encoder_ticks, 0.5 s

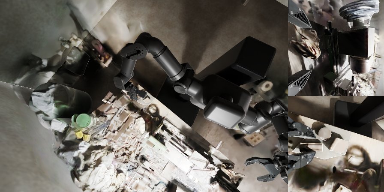R joints 156 -58 -106 -119 -15 -20 35, 167 -440 32, -3 30 -95, 100 9 0, 39. L joints 43 29 83 -148 39 68 -62, 262 445 232, 74 -30 -60, -37 -93 1, 108. Camera 278 -325 1176, -12 -6 -99, -49 87 1
3826,1383,847,697,1880,1825,2446,39,2541,2381,2993,363,2488,2816,1346,108

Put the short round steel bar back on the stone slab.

3796,1550,789,604,1829,1827,2501,88,2541,2381,2993,363,2488,2816,1346,108
